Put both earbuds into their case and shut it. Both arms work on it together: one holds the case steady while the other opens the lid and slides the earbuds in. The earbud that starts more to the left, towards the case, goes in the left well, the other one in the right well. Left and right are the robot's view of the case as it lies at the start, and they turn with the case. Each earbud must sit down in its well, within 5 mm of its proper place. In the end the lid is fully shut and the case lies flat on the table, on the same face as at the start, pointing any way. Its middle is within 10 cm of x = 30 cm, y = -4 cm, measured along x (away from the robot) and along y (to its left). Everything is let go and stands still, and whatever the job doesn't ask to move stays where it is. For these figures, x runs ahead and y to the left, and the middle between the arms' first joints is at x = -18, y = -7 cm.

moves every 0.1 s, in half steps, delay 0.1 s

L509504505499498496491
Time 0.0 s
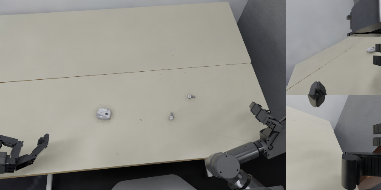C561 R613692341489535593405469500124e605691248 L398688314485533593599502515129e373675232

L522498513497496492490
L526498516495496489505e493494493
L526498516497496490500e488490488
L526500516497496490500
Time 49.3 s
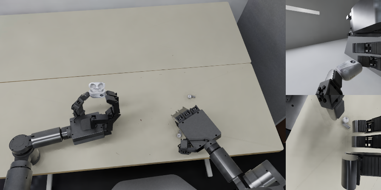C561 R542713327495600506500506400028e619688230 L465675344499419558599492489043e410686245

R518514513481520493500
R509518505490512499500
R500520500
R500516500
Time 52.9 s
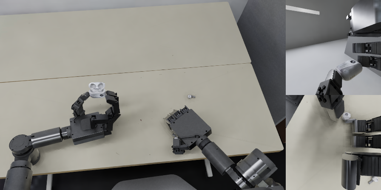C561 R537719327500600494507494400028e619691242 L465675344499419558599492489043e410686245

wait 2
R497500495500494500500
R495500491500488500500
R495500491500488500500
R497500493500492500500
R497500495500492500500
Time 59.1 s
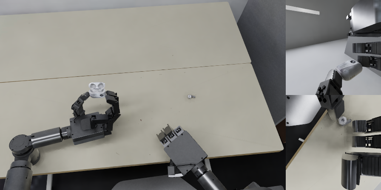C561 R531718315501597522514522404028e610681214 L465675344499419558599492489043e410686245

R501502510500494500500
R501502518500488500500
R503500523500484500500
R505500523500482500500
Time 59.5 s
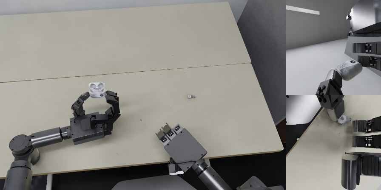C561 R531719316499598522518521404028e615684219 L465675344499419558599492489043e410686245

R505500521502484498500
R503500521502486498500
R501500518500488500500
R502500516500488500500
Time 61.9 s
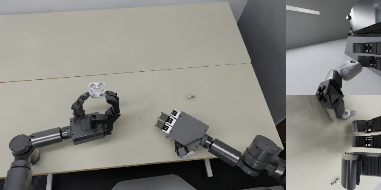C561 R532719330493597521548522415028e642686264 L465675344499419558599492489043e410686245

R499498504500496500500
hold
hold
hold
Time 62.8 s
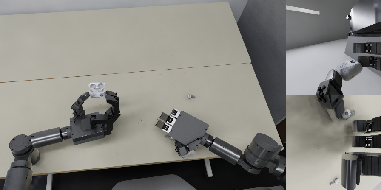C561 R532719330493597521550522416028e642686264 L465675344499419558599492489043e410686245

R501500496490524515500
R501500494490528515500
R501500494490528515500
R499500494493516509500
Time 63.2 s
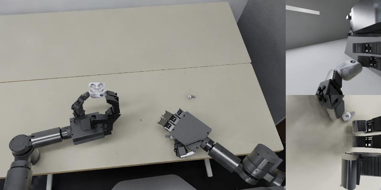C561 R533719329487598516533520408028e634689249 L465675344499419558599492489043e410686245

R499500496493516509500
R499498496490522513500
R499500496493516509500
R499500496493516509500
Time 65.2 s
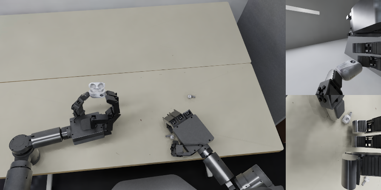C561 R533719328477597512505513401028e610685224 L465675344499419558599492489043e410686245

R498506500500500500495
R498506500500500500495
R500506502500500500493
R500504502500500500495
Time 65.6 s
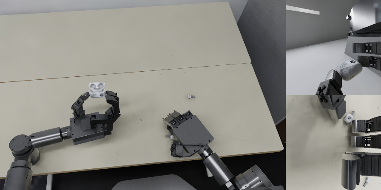C561 R533721327477597512505513401022e609685224 L465675344499419558599492489043e410686245

R498504502
R498504500
R500502500500500500495
R502502500500500500495
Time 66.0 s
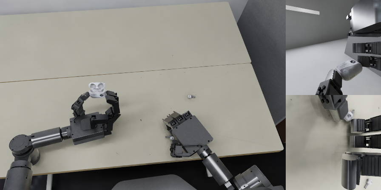C561 R532721328477597512505513401017e608685223 L465675344499419558599492489043e410686245

hold
hold
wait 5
R500500500500500500494
R500500500500500500494
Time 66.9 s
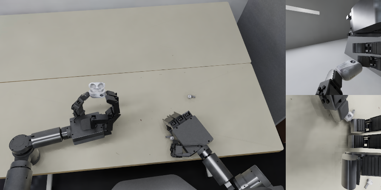C561 R532721328476596512505513401013e608685223 L465675344499419558599492489043e410686245

hold
hold
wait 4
R500492500
R500484500
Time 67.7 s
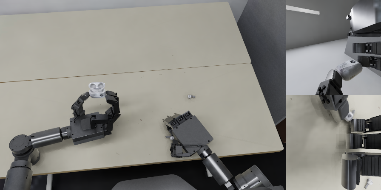C561 R532721328477597511505513401009e609685224 L465675344499419558599492489043e410686245

R500478500
R498474500
R500476500
R500476500
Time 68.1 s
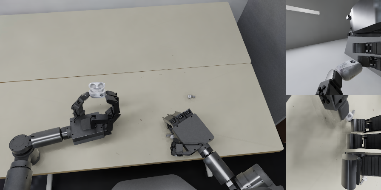C561 R532717328477597511505513401009e611686224 L465675344499419558599492489043e410686245

R500474500
R500472500
R500478500
R498490500
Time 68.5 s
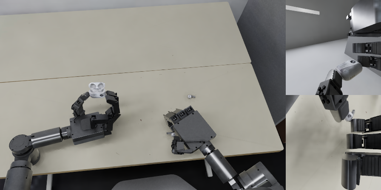C561 R533711328477597511505513401009e614687226 L465675344499419558599492489043e410686245

hold
hold
hold
R495494503502498502500e503502507
R484476516510496503500e499506520
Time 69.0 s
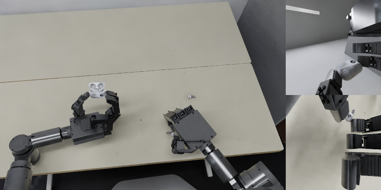C561 R532710328477597512505513401009e614687227 L465675344499419558599492489043e410686245

R465450531519492507500e493510537
R449426543529486508500e488514555
R435404547537480509500e483514572
R421386543543474508500e479512588
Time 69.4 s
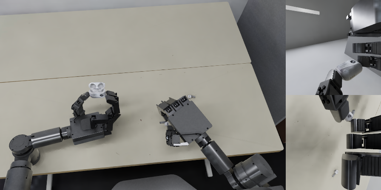C561 R524698335470592525512530405008e613689237 L465675344499419558599492489043e410686245

R413374532549468507500e479508602
R403368514552460505500e476498612
R400374496555454500500e473488619
R404392482556452490500e472476623
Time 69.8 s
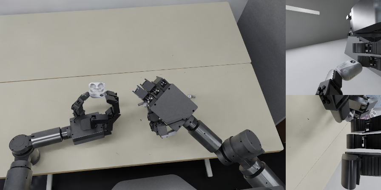C561 R504672340455577546533562429008e608690259 L465675344499419558599492489043e410686245

R409414471553450483500e472464625
R422438468555452472500e472450627
R438464471550456463500e473436619
R456486486549462455500e474424613
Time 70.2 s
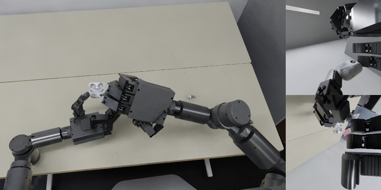C561 R487656334447566554559574468008e602683282 L465675344499419558599492489043e410686245

R475506506546470448500e475416603
R496514530543480443500e477408592
R515512549539490441500e479406578
R531506565536498445500e481406564
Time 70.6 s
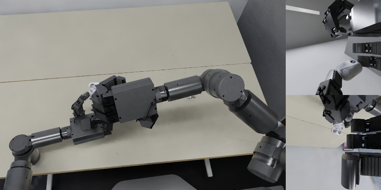C561 R481657336462565566590543509008e597663307 L465675344499419558599492489043e410686245

R544496575534506448500e486410553
R552486576529510454500e488416541
R551478570524512461500e489426531
R544476559518514470500e493440521
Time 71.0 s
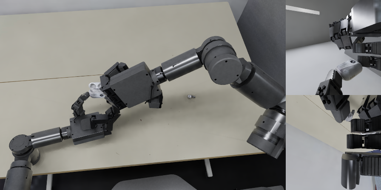C561 R489657350486559579599508512008e594646317 L465675344499419558599492489043e410686245

R534478543515512480500e494458513
R521486525508506489500e497476506
R507494509e498490502
hold
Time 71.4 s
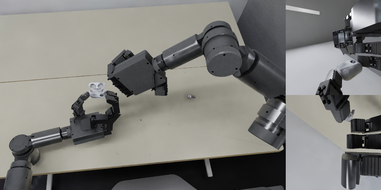C561 R497653359502552586600491503008e592637320 L465675344499419558599492489043e410686245

hold
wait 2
R498500500 L512502502
R496502501 L523504505
R494502501 L527504508
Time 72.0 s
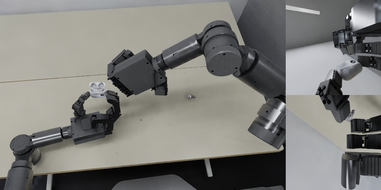C561 R497653360502552585599490503008e592637320 L467674344499419558599491490043e410686245

R494502501 L525502508
R494502501 L525502508
R496502499 L523502507
R496502499 L523502505
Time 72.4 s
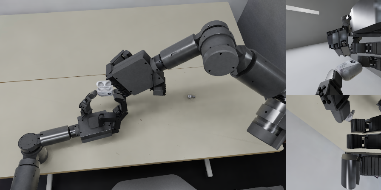C561 R496654360502552585599490503008e591636320 L472675346499419558599491490043e413685246

R496504501 L525502508
R496504501 L527502508
R496504499 L527502508
R496504499 L525504508
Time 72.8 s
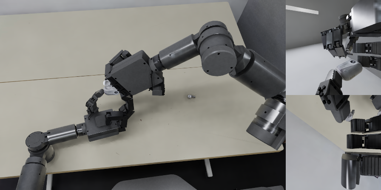C561 R495654360502552585599490503008e591636320 L478676347499419558599491490043e417685248

R496504501 L521502507
R496504501 L523502505
R496504499 L525502506
R496504499 L525502508
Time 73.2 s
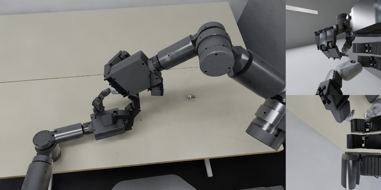C561 R494655360502552585599490503008e590636320 L483676349499419558599491490043e420684250

R496506501 L523502507
R498504502 L521502505
R498504500 L520500505
R498504500 L516500504
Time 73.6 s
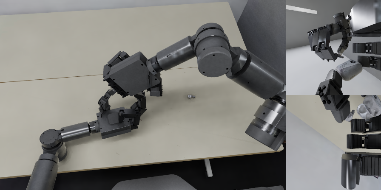C561 R494656360502552585599490503008e590637319 L488677350499419558599491490044e423684251

L516500504
R498502500 L516498504
R498504500 L514496502
L512496502
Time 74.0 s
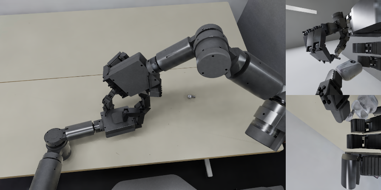C561 R494656360502552585599490503008e590637319 L491677351499419558599491490044e425683252

R500502500 L510498501
L510498501
R500502500 L510498501
L508498501
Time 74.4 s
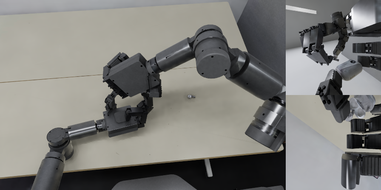C561 R493657360502552585599490503008e590637319 L493676351499419558599491490044e427683253

R500502500 L506500501
L506500501
R500502500 L506498501
L506498501
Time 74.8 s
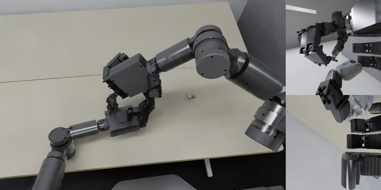C561 R493657360502552585599490503008e590638319 L494676352499419558599491490044e427682253

R500502500 L506498501
L506498501
L504500501
R500502500 L504500501
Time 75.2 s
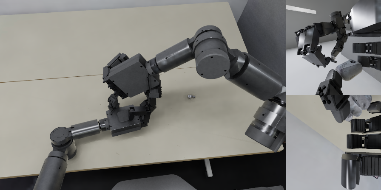C561 R493657360502552585599490503008e590638319 L496676352499419558599491490044e428682253

L504500503
L506498501
R500502500 L506498501
L504500501
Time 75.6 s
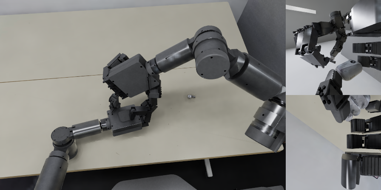C561 R493658360502552585599490503008e590638319 L497676352499419558599491490044e429682254

L504500501
L504498501
hold
hold
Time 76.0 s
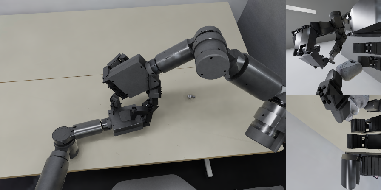C561 R493658360502552585599490503008e590638319 L497675352499419558599491490044e429682254

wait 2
R498506500
R498512500
R498510500
R498508500500498498500
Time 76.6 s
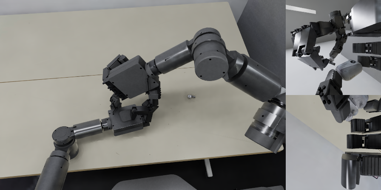C561 R493659360502552585599490503008e590639319 L497675352499419558599491490044e429682254

R498508498
R498508498
R498504500
R500504500
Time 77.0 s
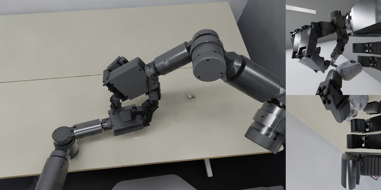C561 R493661360502552586599489504008e590639319 L497675352499419558599491490044e429682254

R500506500498498500500
R498506500
R498506500
R498504500
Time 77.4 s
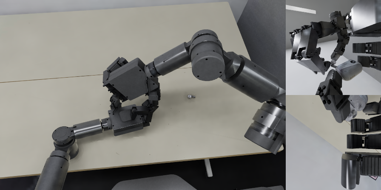C561 R492662360502552585599489505008e589639318 L497675352499419558599491490044e429682254

hold
R500502498
R500504498
R500506500
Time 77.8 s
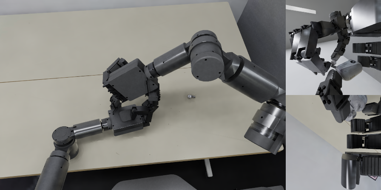C561 R492663360501552585599489505008e589640318 L497675352499419558599491490044e429682254

R500506500
R500504498
R500504498
R500506500
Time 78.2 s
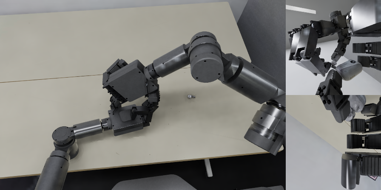C561 R492664359501553585599489505008e589640318 L497675352499419558599491490044e429682254

R500506500
R502504498
Re497510493
Re495508495
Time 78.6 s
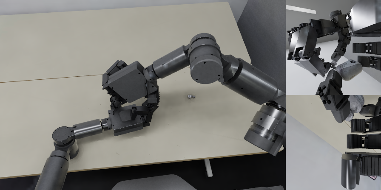C561 R492664359501552585599490505008e589641318 L497675352499419558599491490044e429682254

hold
hold
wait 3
R498500500498504502500
R496498497498506502500
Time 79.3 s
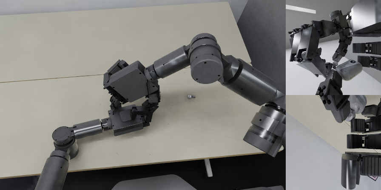C561 R493665359502552585599489504008e589642317 L497676352499419558599491490043e429682254

R496498497498506500500
R498502500
R500504500
R500504498
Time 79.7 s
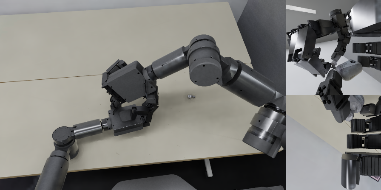C561 R492664359504553585599490502008e588642317 L497676352499419558599491490043e429682254

R498504498
R498504500
R500504500
R498502500
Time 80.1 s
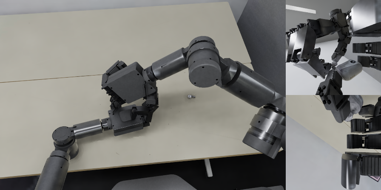C561 R492665359504553584599490502008e588643317 L497676352499419558599491490043e429682254

R496502499
R496500501
hold
hold
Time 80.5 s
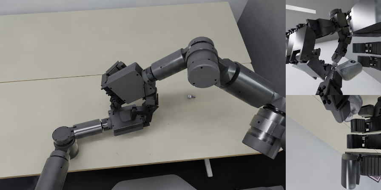C561 R491666359504554584599490502008e588643316 L497676352499419558599491490043e429682254

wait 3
R500504500
R500506500
R502504498
R502502498
R500504500
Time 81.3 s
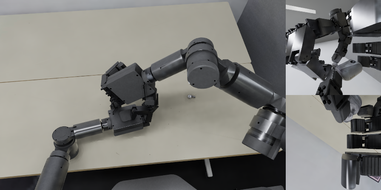C561 R491666359504554584599490501008e588643316 L497676352499419558599491490043e429682254

R500504500
R500504498
R500504498
hold
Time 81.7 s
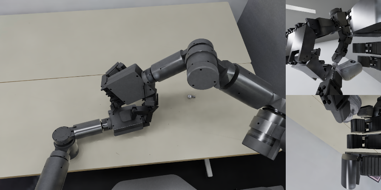C561 R491667358504553584599490501007e588644316 L497676352499419559599491490043e429682254

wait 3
R500502500
R500504498
R500504498
R502504500
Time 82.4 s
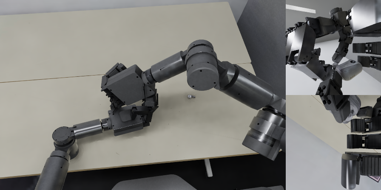C561 R491668358504553585599490502007e588644316 L497676352499419559599491490043e429682254

hold
hold
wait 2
R500500500500500500514
R500498500500500500514
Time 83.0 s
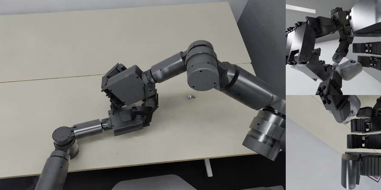C561 R491668358504553585599490502010e588645316 L497676352499419559599491490043e429682254

R500498500500500500505
hold
hold
R500496500
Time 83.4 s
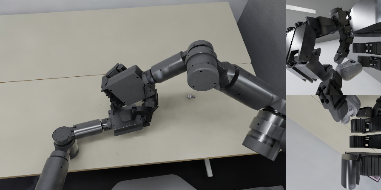C561 R491668358504553584599490502017e588645316 L497676352499419559599491490043e429682254

R500492502
R500486502
R500478502500500500512
R500474502500498500512
R500480502500498500505
